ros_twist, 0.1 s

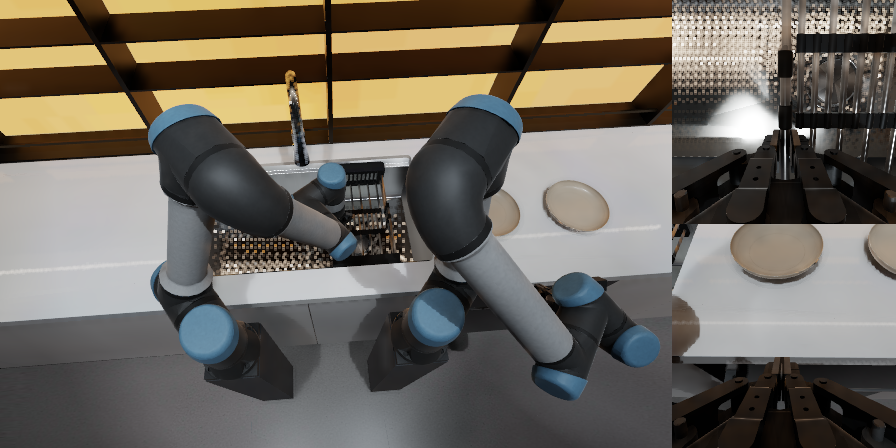R 72 -563 120, 64 1 -77, 1 -100 0, 1. L 379 -43 -36, 0 1 -100, 0 -100 -1, 8. Camera -197 -16 1027, 48 -3 -87, -7 -100 0

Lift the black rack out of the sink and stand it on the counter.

right_twist: {linear: {x: 0.000, y: 0.000, z: 0.000}, angular: {x: 0.00, y: 0.00, z: 0.00}}
right_gripper: {position: 0.000}
left_twist: {linear: {x: -0.003, y: 0.011, z: -0.002}, angular: {x: 0.00, y: 0.00, z: 0.00}}
left_gripper: {position: 0.000}
